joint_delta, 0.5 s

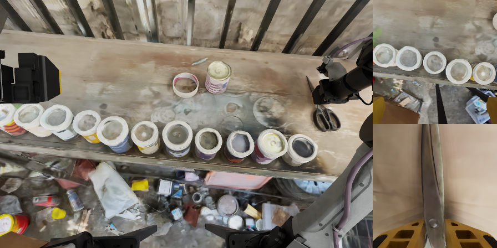R joints -33 133 104 -53 -6 -35, 409 -454 16, 17 1 -98, 4 -100 -1, 16. L joints 13 77 98 -85 7 11, 273 252 312, 45 -2 -89, 0 -100 2, 94. Camera 78 3 584, 41 -3 -91, -3 -100 2

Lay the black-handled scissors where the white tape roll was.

R501487572409502501484
